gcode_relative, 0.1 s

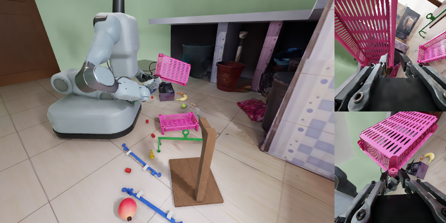R 210 63 388, 20 98 9, 46 -2 -89, 29. L 280 167 327, 79 -60 8, -20 -39 -90, 32. Camera 328 -1060 712, -2 87 -49, 100 3 0

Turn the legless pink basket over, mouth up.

T1 G91 G1 X0.0 Y0.0 Z0.0 A0.0 B0.0 C0.0 S0.0
T2 G91 G1 X-0.1 Y0.3 Z-0.2 A0.0 B0.0 C0.0 S31.9
